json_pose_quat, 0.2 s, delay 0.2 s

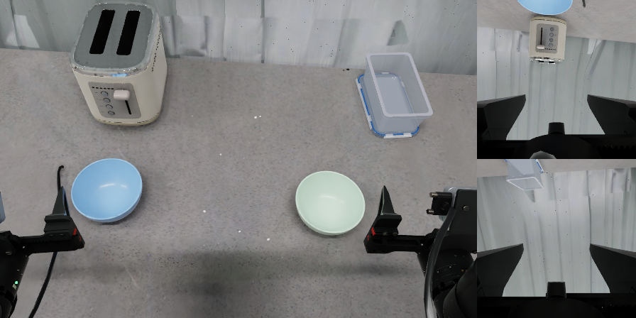R 251 -258 243, 98 -1 -22, 3 100 8, 90. L 255 261 249, 97 1 -23, -3 100 -7, 90. Camera -5 1 748, 54 -3 -84, -3 -100 2
{"right": {"position": [0.251, -0.258, 0.243], "rotation": [0.625, 0.035, 0.779, 0.020], "gripper": 0.090}, "left": {"position": [0.255, 0.261, 0.249], "rotation": [0.620, -0.030, 0.784, -0.018], "gripper": 0.090}}

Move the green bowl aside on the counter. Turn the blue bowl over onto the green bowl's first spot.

{"right": {"position": [0.272, -0.256, 0.203], "rotation": [0.506, 0.075, 0.857, 0.060], "gripper": 0.074}, "left": {"position": [0.285, 0.266, 0.207], "rotation": [0.502, -0.064, 0.860, -0.062], "gripper": 0.075}}
